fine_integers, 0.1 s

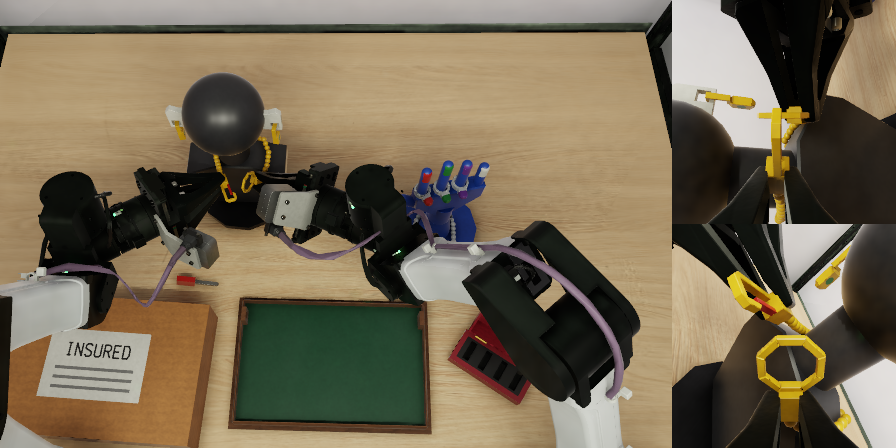R 396 86 127, 48 86 -16, 68 -26 69, 10. L 383 149 146, 56 -81 -17, -26 2 -96, 10. Camera 6 -1 871, 40 -1 -92, -1 -100 1
39585,8625,12696,-13740,-17890,-19071,1020,38260,14876,14607,-8760,20458,-18464,1009

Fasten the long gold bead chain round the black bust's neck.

39411,9424,13047,-13682,-17835,-19180,0,38262,14881,14607,-8762,20457,-18463,0
